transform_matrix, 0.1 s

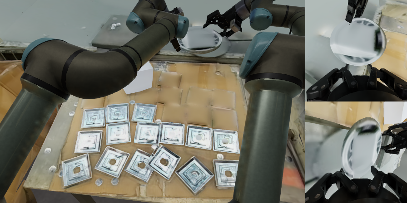R 941 -245 54, 29 59 -76, 2 78 62, 88. L 867 -79 29, 11 -41 -91, -96 -26 1, 65. Camera -6 0 663, 64 3 -77, 2 -100 -2
right matrix: -0.958 0.023 0.287 0.941 0.195 0.784 0.589 -0.245 -0.212 0.620 -0.756 0.054; gripper: 0.088
left matrix: 0.243 -0.964 0.106 0.867 -0.872 -0.265 -0.412 -0.079 0.425 0.007 -0.905 0.029; gripper: 0.065

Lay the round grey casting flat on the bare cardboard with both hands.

right matrix: -0.959 0.007 0.284 0.928 0.183 0.780 0.599 -0.241 -0.217 0.626 -0.749 0.060
left matrix: 0.247 -0.962 0.117 0.851 -0.866 -0.273 -0.419 -0.084 0.435 0.002 -0.900 0.036; gripper: 0.066
